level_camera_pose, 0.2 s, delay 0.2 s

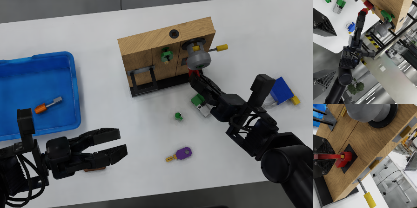R 107 1027 302, -57 42 70, 72 67 19, 8. L -80 873 107, 95 17 27, 30 -74 -61, 65. Camera 1178, 0 98 22, 100 0 0
R527757326443542570572567519008 L480718277595517527530426439065

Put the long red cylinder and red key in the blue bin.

R527757324442542570572567519000 L479718277595517527530426440066
